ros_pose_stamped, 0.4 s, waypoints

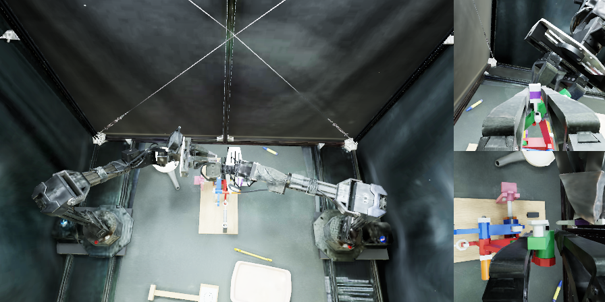R 195 15 251, 38 50 -78, 90 -1 43, 20. L 210 43 300, 1 -100 1, -97 0 23, 13. Camera -218 11 1249, 43 -1 -90, 2 -100 2
right_pose: {position: {x: 0.1947, y: 0.0153, z: 0.2505}, orientation: {x: -0.630, y: -0.703, z: -0.330, w: 0.026}}
right_gripper: {position: 0.0203}
left_pose: {position: {x: 0.2096, y: 0.0427, z: 0.2998}, orientation: {x: 0.552, y: -0.435, z: 0.444, w: 0.556}}
left_gripper: {position: 0.0129}

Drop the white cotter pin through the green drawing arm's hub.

right_pose: {position: {x: 0.1936, y: 0.0148, z: 0.2486}, orientation: {x: -0.630, y: -0.703, z: -0.329, w: 0.028}}
right_gripper: {position: 0.0000}
left_pose: {position: {x: 0.2067, y: 0.0392, z: 0.2936}, orientation: {x: 0.552, y: -0.441, z: 0.439, w: 0.555}}
left_gripper: {position: 0.0000}
